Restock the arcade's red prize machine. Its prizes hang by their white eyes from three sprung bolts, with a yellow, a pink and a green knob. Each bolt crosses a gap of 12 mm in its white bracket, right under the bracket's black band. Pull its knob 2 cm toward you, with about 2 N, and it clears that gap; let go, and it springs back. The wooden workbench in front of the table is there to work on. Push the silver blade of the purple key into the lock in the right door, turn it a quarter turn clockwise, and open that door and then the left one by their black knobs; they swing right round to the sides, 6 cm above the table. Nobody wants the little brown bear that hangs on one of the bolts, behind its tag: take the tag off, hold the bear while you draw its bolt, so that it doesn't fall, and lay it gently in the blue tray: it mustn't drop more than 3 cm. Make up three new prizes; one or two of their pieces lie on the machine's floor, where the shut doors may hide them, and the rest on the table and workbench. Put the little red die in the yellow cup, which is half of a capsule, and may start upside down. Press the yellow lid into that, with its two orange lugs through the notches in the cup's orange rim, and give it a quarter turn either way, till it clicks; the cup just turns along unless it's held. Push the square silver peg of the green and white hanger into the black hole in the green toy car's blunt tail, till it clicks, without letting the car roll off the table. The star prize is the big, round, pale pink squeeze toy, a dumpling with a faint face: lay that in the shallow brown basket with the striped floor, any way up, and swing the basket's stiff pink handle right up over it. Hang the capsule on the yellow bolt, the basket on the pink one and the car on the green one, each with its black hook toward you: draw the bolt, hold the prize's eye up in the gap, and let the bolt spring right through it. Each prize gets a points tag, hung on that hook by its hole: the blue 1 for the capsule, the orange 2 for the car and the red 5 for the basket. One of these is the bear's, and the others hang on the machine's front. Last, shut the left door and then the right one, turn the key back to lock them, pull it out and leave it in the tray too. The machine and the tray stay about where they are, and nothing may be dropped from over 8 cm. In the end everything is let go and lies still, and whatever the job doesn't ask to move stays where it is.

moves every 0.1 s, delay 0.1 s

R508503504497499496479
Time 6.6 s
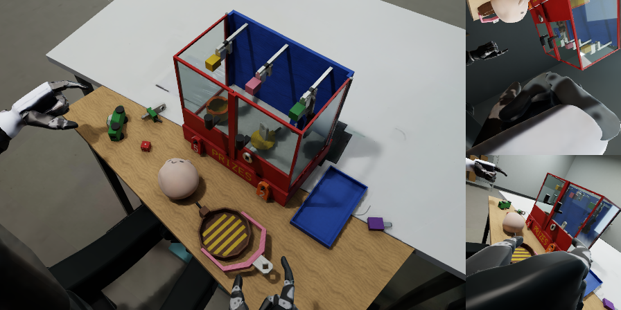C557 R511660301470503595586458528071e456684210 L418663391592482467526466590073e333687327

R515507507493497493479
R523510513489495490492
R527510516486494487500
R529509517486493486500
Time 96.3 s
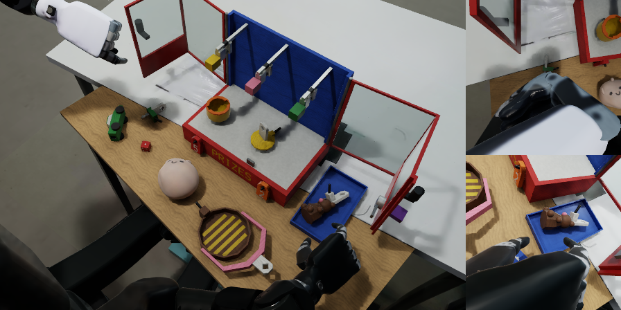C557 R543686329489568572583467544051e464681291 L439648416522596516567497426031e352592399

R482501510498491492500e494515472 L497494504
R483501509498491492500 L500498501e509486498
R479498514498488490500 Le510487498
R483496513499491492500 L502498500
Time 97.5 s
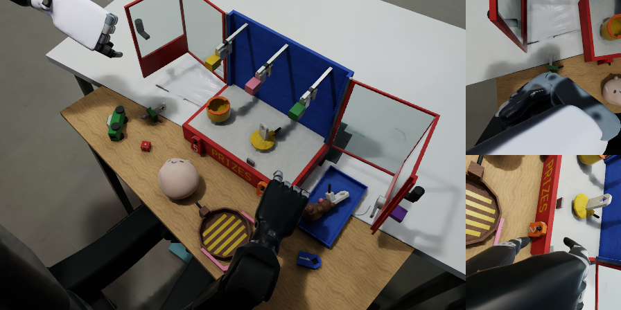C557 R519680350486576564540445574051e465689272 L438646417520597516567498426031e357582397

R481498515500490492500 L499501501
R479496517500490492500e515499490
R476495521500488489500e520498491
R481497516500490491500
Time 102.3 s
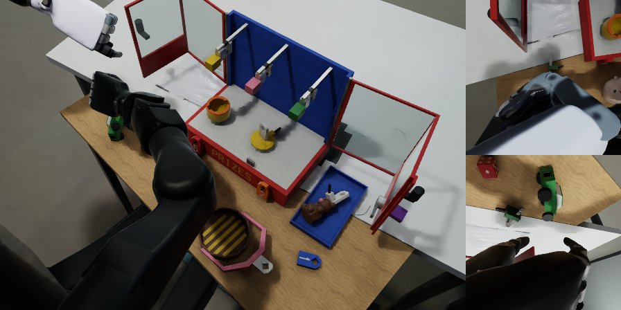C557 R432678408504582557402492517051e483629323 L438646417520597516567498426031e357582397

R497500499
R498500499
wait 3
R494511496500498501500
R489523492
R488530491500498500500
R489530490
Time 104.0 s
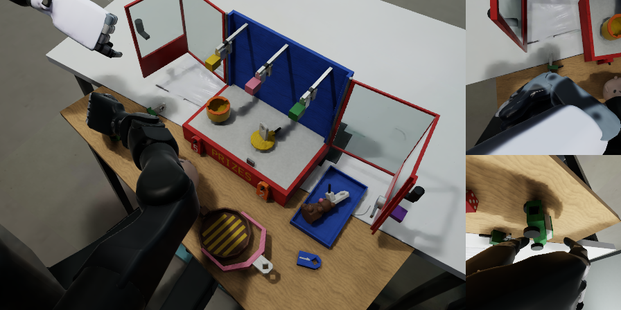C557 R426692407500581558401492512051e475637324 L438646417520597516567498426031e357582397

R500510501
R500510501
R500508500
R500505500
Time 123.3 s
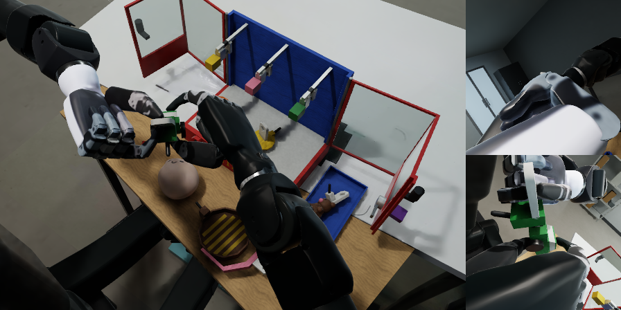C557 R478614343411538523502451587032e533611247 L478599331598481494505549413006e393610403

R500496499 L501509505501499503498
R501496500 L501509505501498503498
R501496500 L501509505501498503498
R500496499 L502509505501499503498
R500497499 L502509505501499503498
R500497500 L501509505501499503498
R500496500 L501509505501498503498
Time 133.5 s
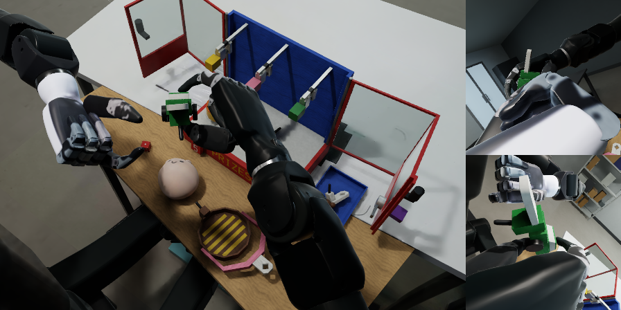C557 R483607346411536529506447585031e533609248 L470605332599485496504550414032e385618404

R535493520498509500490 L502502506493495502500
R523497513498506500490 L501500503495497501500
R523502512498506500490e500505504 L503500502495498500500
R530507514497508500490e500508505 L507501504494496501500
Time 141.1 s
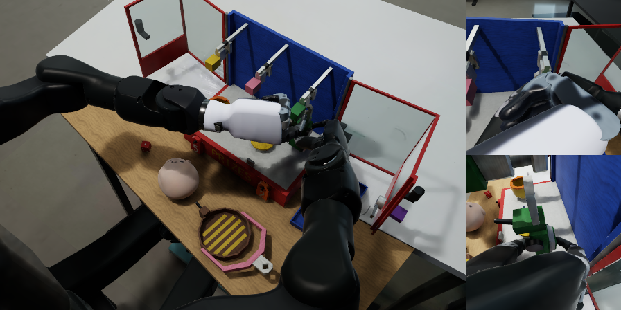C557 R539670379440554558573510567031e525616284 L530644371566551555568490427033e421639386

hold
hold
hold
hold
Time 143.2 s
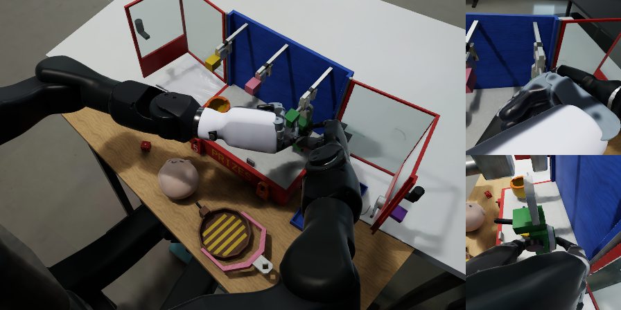C557 R539670379440555558573509567031e525614284 L528644367567550555567492427020e420640386

R500490500 L498498497
R500488501 L498498497
R502489500 L498498497
R501491499 L498498498
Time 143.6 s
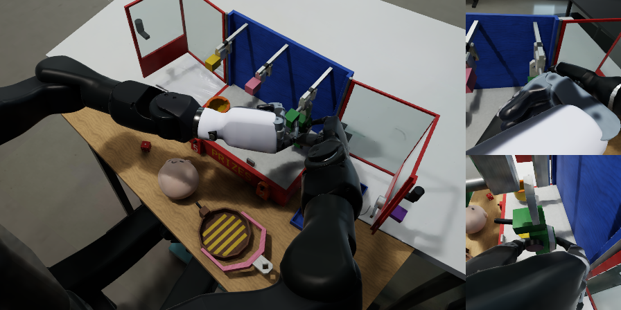C557 R538667380439555558573509568031e525612284 L528644367567550555567492427020e420640386

R500491499e499487501 L498498497
R500491500e499486502 L498498497
R502489500 L498498498
R501491501 L498498498
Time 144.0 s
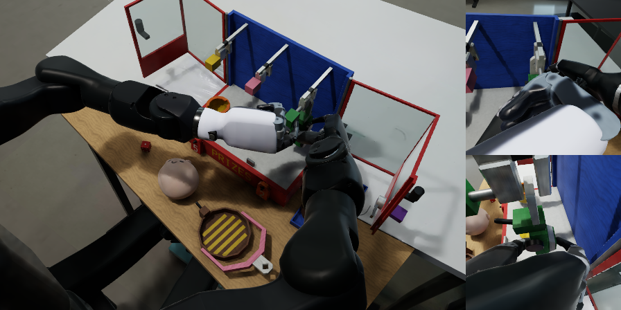C557 R538665379439555558573510567031e525609284 L528644367567550555567492427020e420640386

R501496500 L498498497
L498498498
L498498498
R502500499 L498498497
L498498497
L498498498
L498498498
L498498497
L498498497
L498498497
L498498498
L498498498
L498498497
L498498497500501500522
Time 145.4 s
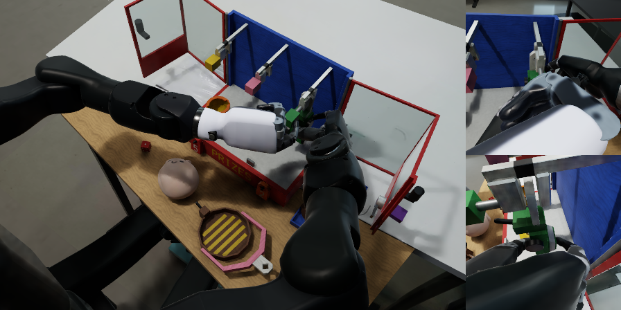C557 R538663380439555558573509568031e525607284 L528644367567550555567492427020e420640386

L498498498500501500522
L499498498500500500511
hold
hold
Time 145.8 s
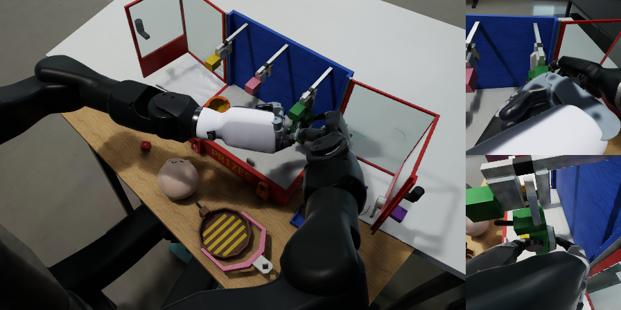C557 R539663379440555558573509567031e525607284 L527643367567550555567491426032e420640386

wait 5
L494496495
L490493492
L489492490
L493495497
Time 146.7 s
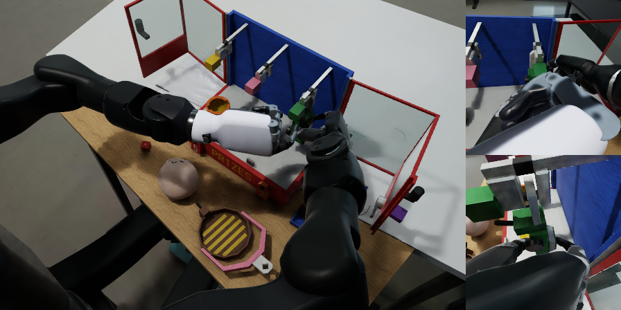C557 R539663379440555558573509567032e525607284 L525642364567550555567492426032e419640387

L494497498
L493498497
L493497496
L493498497
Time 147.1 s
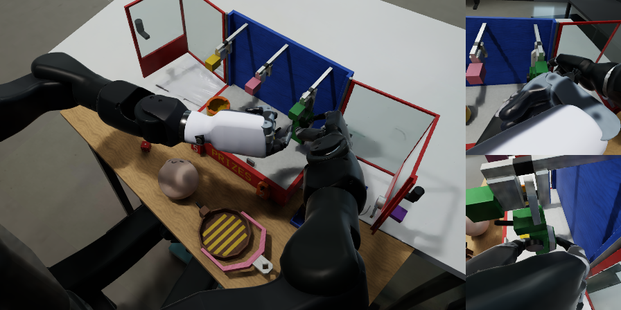C557 R539663379440555558573509567032e525607284 L523640362567549555567492426032e418639388

L493498498
L493499498
L495499498
L497501500
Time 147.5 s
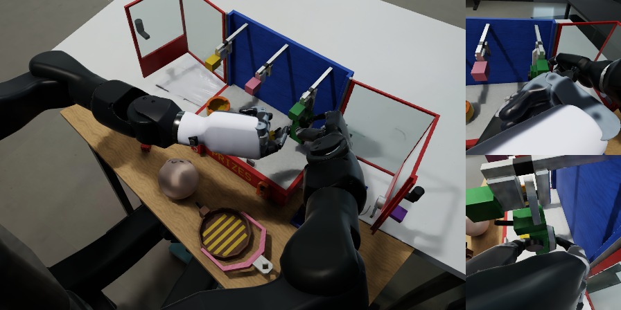C557 R539663379440555558573509567032e525607284 L520639361567549555567492426032e417639388

L499502501
L499502501
L499502501
L499502501
hold
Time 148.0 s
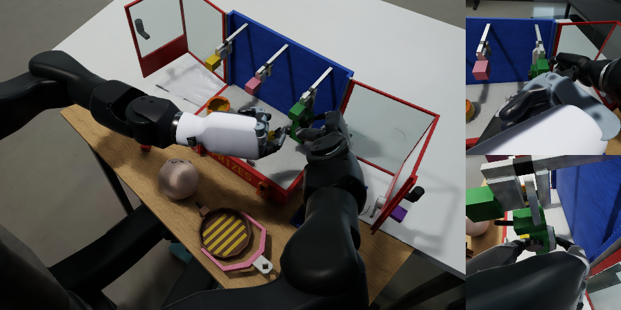C557 R539663379440555558573509567032e525607284 L520639361567549555567492426032e417639389

hold
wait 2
R500500500500500500525
R500500500500500500525
R500500500500500500515
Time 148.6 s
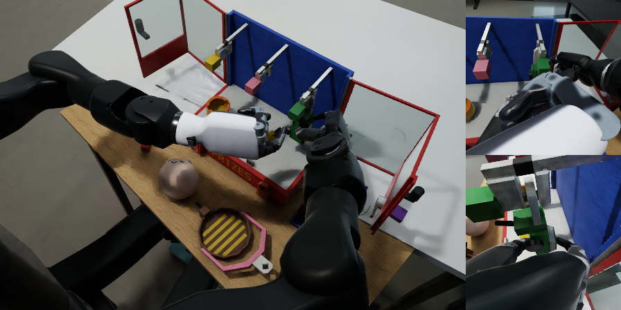C557 R539663379440555558573509568038e525607284 L520639361567549555567492426032e416639389

R500501499500500500505
hold
hold
hold
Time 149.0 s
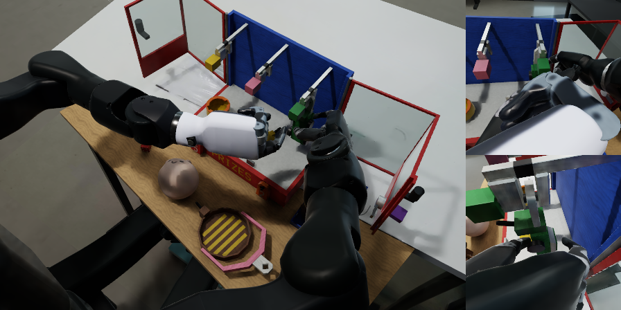C557 R539663379440554558573509568046e525607284 L520639361567549555567492426032e416639389

hold
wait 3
R509492492 L495498505496499500536
R518484483 L490496510492497501536
R521483480501498496500 L484493517488495501518
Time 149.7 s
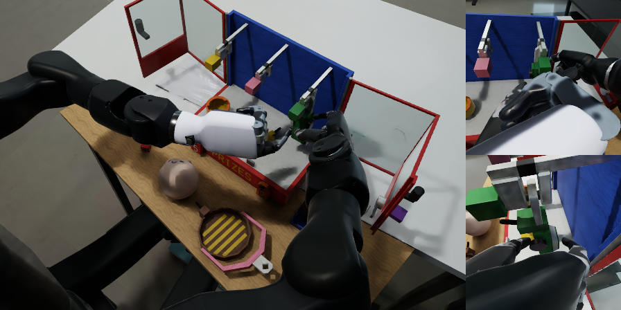C557 R540662378439554558573510568046e526607283 L519639361566552554568489427056e415639389

R520486480502495492500 L480492521486494501505
R510496483502492488500 L478494523485494500500
R504503485502490486500 L478497523485493500500
R499508486502489485500 L478501522484493500500
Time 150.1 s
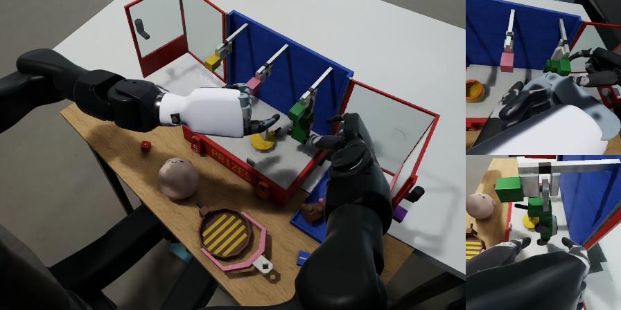C557 R545658371441561554566498575046e528604276 L511636368561564547573477436065e409641392

R497510487502490485500 L479502520484494500500
R496512487501490485500 L479505520484494500500
R495513487501490485500 L479507520484493500500
R494513487501490484500 L480510519484493500500
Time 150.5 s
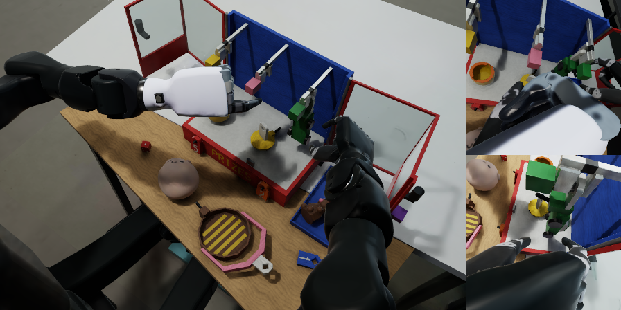C557 R543660367449572547551481584046e529603273 L503637376557574535578464449065e401644394

R493514488500490484500 L480512518484493500500
R492513489500490485500e503506491 L480513518484493500500
R491511491501490485500e503507490 L480514517484494500500
R491511492502491485500 L481515517484494501500
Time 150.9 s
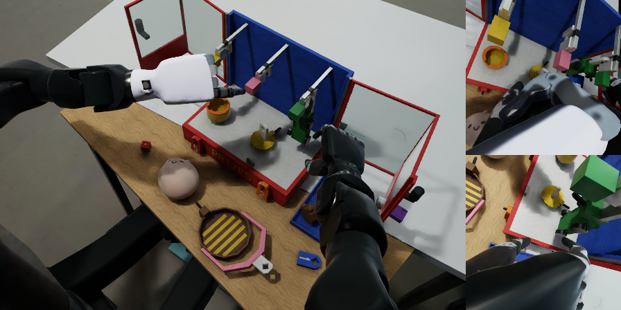C557 R540664363461583541531470590047e530603271 L496641382555581522582454465065e394649394

R490512492501491485500 L481517516484493501500
R488511495500490485500 L482518515484493501500e484524490
R488509498501490484500 L483520513484493501500e486526487
R487508501501491483500 L484524511483494501500
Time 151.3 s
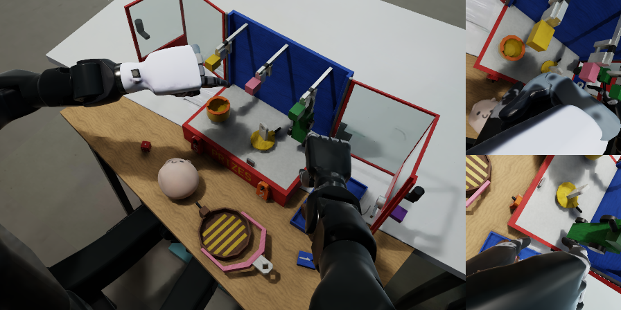C557 R537669360476589538511463592047e530604270 L489646389552585509585449483065e387655392

R484508503501491484500 L486527507482495502500
R482505505501490484500 L487526509483494503500
R483505506501490483500 L487526509484494503500e493523484
R483504507501491482500 L489526509484494503500e495524482
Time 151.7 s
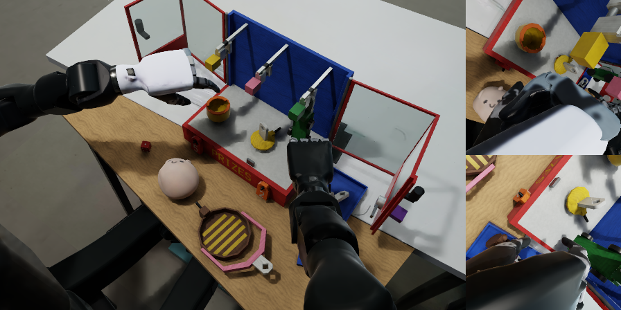C557 R532672361493593537490462592047e529604272 L484655391550586493587450501065e382662389

R482503508502492482500 L491527506482494502500
R481502509502492482500e495502513 L494525507482494502500
R480502509502493483500e495503514 L495521510483493503500
R482502510501494483500 L497517511484493503500e508513487
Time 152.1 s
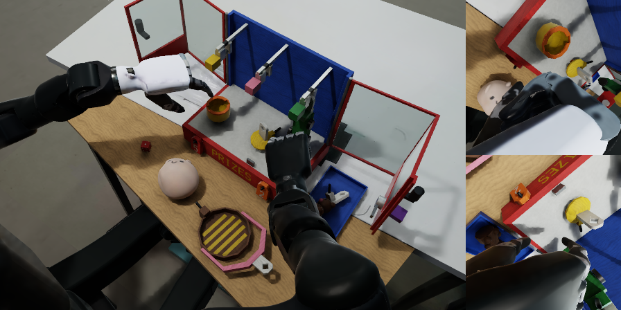C557 R526673363514590540470465589047e528605276 L480664395547585476588456518065e381668384

R482501512501495482500 L500513511484493502500e512514486
R491505506502501487500e504561478 L504512509483494501500
R494517500499502488500 L506510510483494501500
R487511507500499485500 L508506513484493503500
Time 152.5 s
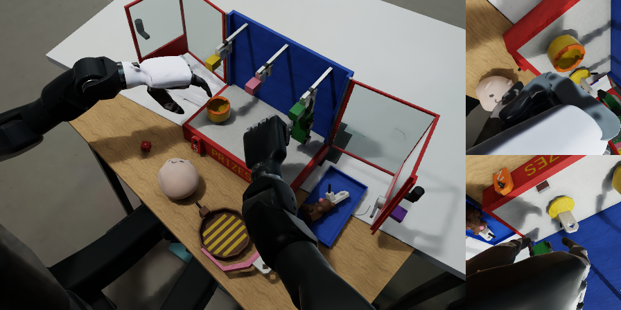C557 R521669369537581545455474585047e529620272 L479670399547580461587466535065e384672380

R482501515502497484500e492523513 L511503513484493504500e528499495
R483497518502497484500 L516497512485494503500e535496495
R486499516501498485500 L519495509486494502500
R489500511501499490500e493514510 L515495504491496502500
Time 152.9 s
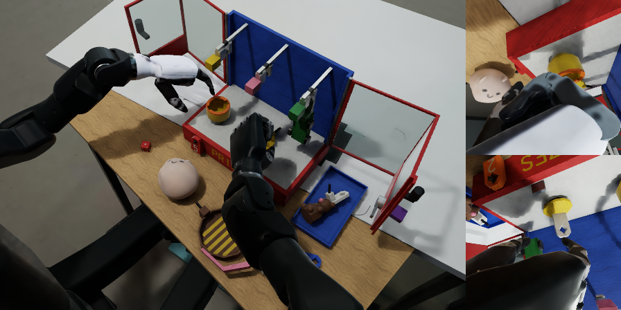C557 R517669374555569547447485584047e527627275 L481674404546573448585482550065e392671379

R493499511501499492500e493515507 L513494504493497502500
R495500510500500492500 L511495505493497502500e522494497
R496503508500501492500 L511495506493497502500e522495495
R495500509501500492500e493514506 L512496502494497501500
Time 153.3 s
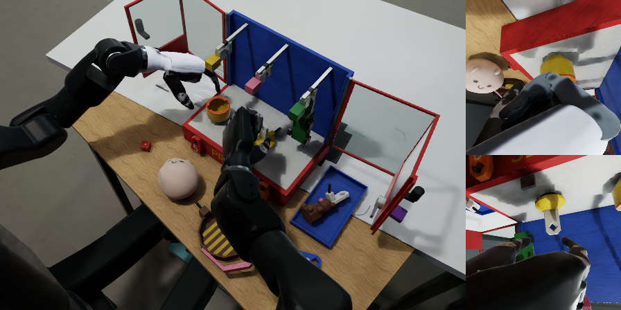C557 R515668378564560548445492583047e525631279 L484674407545569443583492556065e399669379

R496500509500500492500e493517504 L511496501495498501500
R497501508500500494500 L509496502495498501500
R496503507500500494500 L508497504494497501500
R497501505500501495500e494515502 L507497503496498501500e514496496
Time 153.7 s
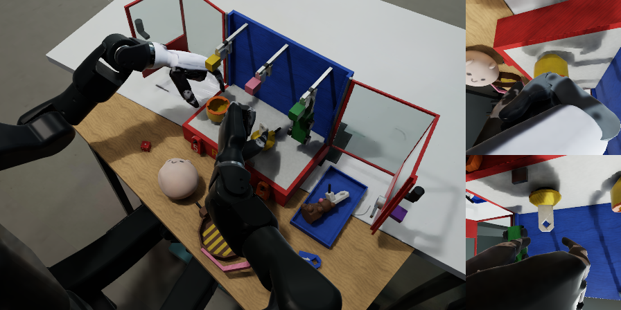C557 R514667381570552549444497583047e523635281 L487674408545565439581498559065e403667379

R498502503e495514499 L505496501e511498495
R499504500 L506496497
R500504499 L504497498
L502498500
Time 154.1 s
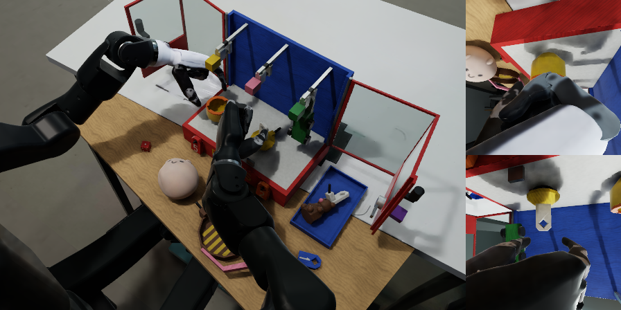C557 R514667382572549549444499583047e521638282 L488673408545564438580501560065e406666378

L502498500
L502498500
hold
hold
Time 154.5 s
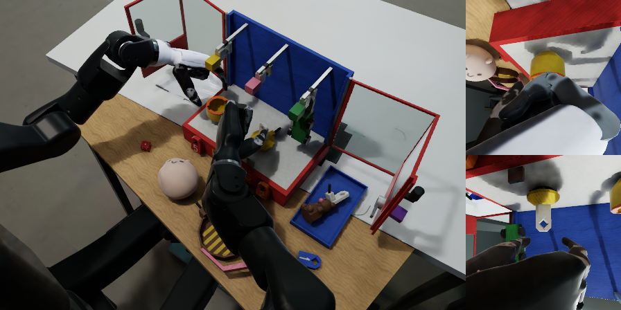C557 R514667382572549549445499583047e521638282 L489673408546564438580501560065e407666378

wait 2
R502506502 L501504499500503500500
R505511504 L502507498500507500500
R505516505 L503508499500509500500
R505516505e490524497 L502507500500508500500
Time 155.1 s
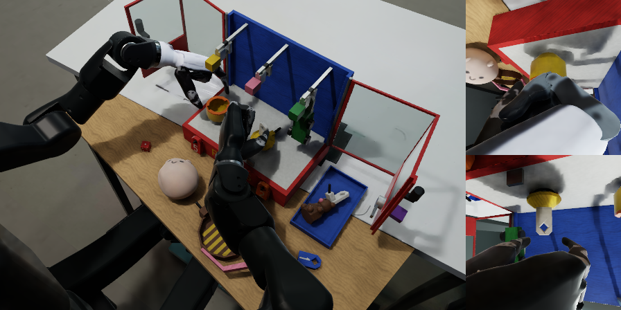C557 R515670383573549548445500584047e520640282 L490675407541564435584501554065e407665378

R502511503e491524495 L501504502500504500500
R501513500 L501504502500505500500
R500513501 L502506500500508500500
R502509502 L502507500500508500500
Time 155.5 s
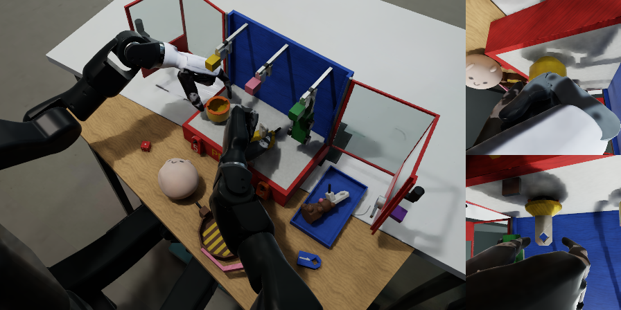C557 R517674384573549548445500584047e518646281 L491677406535564431589501546065e407664379

R501506502 L501506500500506500500e496492508
R500504502e495511498 L501504501500504500500e495494508
R499501501e495511498 L499505502
R498503500 L499505501
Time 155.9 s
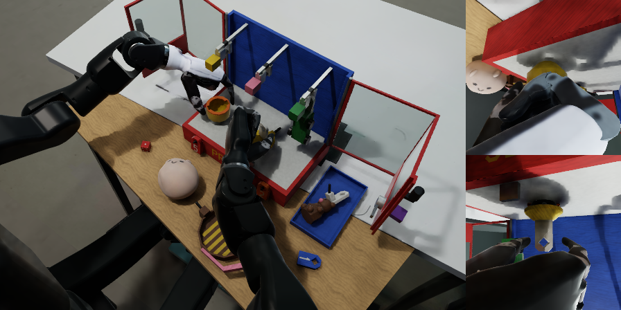C557 R518675385573548548445500584047e517648281 L491680405529563428592501538065e407661381

R498503500 L500507499
L500506498
L500504499
L500502499
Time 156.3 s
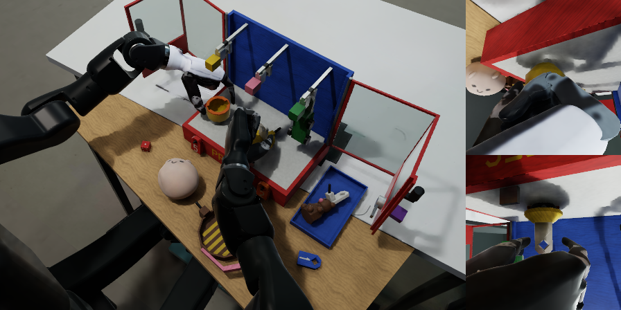C557 R518676385573549548445500584047e516649281 L492680406530564429592500538065e407661381

L500502499
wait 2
R500500500500501500460 L499501499500500500460
R500500500500501500460 L499501499500500500460
R500500500500500500474 L499502500500500500460
